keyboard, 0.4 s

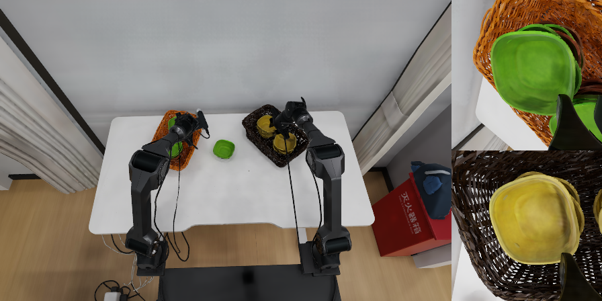R 207 1020 700, -21 95 25, 39 31 -86, 27. L -190 992 668, -23 88 42, 38 48 -79, 25. Camera 1152, -1 87 50, 100 1 0

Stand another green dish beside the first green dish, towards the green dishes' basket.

R> x1 L> a9 f27 w10 e2 l2
